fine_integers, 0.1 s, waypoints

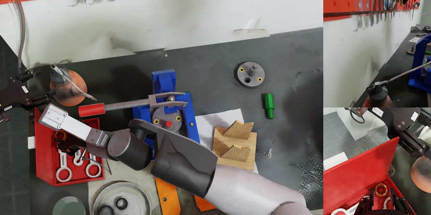R 470 224 49, 41 65 -64, 84 -54 0, 30. L 584 249 118, 46 -83 -31, -87 -49 0, 61. Camera 170 21 918, 36 -6 -93, -15 -99 0
47034,22367,4946,-22154,-12111,-10392,2990,58391,24921,11843,18514,-10925,13503,6143

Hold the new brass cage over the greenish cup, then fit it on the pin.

47242,22551,4425,-22135,-12116,-10394,3682,58370,25001,11823,18477,-10928,13536,6246
